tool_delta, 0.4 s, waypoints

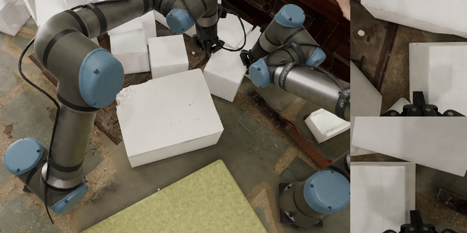R 300 959 673, -14 99 7, 89 16 -42, 0. L 149 957 744, 16 98 -8, 89 -18 -43, 0. Camera 1106, 2 90 44, 100 -2 0

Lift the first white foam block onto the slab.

R498481410501500500500 L497516410500501500499
